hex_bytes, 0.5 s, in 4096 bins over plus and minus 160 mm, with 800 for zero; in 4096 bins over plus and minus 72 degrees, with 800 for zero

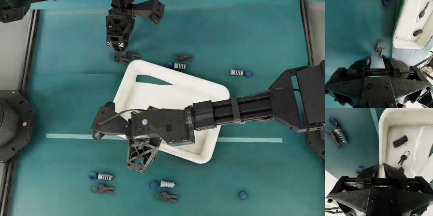R -44 753 132, 2 100 1, 34 -1 94, 13. L -133 772 422, -6 91 -40, -9 -41 -91, 34. Camera 797, -2 96 29, 100 2 0

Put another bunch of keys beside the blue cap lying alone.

7A57C67F77FD8007CBE6480D7F477A8308098046CE
